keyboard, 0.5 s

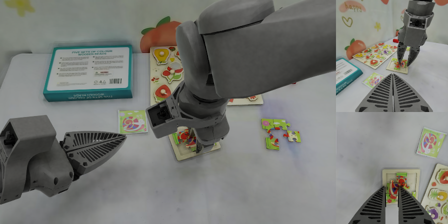R 81 558 282, 6 99 13, -33 -11 94, 33. L -81 485 244, 72 48 51, 58 0 -82, 0. Camera 584, 2 84 54, 100 -3 0

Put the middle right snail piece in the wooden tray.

R> a1 r12 z2
